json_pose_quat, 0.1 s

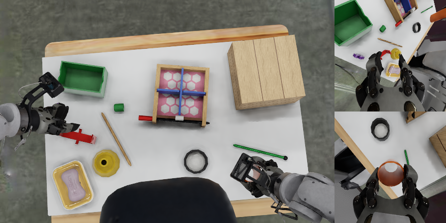R 205 -241 110, 29 42 -86, 82 -57 0, 61. L 379 242 171, 6 -64 -77, -66 -60 45, 44. Camera 186 -9 1345, 17 -1 -99, -8 -100 0
{"right": {"position": [0.205, -0.241, 0.110], "rotation": [0.125, -0.854, -0.446, -0.237], "gripper": 0.061}, "left": {"position": [0.379, 0.242, 0.171], "rotation": [0.306, 0.884, -0.323, 0.145], "gripper": 0.044}}

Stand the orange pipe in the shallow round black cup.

{"right": {"position": [0.215, -0.210, 0.113], "rotation": [0.134, -0.850, -0.443, -0.251], "gripper": 0.045}, "left": {"position": [0.392, 0.249, 0.160], "rotation": [0.274, 0.883, -0.357, 0.134], "gripper": 0.045}}
